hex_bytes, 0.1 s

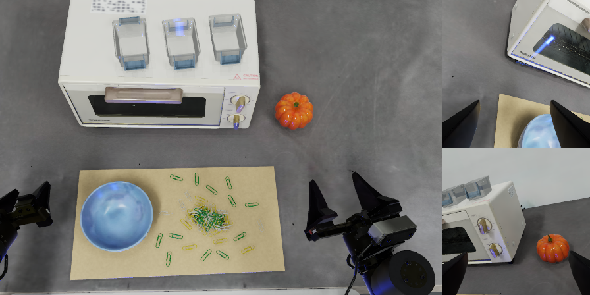R 239 660 238, -31 7 95, 92 30 27, 88. L -266 698 223, 19 50 84, 89 -45 7, 63. Camera 857, 7 91 41, 100 -7 0

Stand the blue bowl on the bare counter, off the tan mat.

8008008008008008000007B282A83286562483E75C
